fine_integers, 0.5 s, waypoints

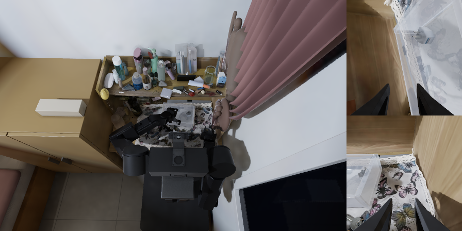R 317 -221 137, 92 -10 -37, -10 -99 0, 30. L 446 8 132, 65 -58 -50, -44 24 -86, 37. Camera -193 27 1303, 46 0 -89, 2 -100 1
31693,-22059,13703,25487,-1295,17245,2979,44602,821,13208,-11229,21682,-13231,3677

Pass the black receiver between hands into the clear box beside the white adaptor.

31692,-22084,13700,25488,-1301,17229,2979,39418,5791,11790,-19043,18361,-13970,3217
